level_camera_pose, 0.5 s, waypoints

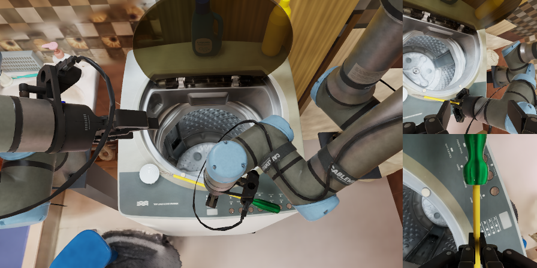R 27 794 170, -3 100 2, -31 1 -95, 9. L -122 471 219, 63 71 31, 76 -65 -5, 78. Camera 824, -2 92 40, 100 2 0
R507699293497600502469501405009 L469618305563571531576435495078

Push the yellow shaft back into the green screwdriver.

R509703290503599511503511401000
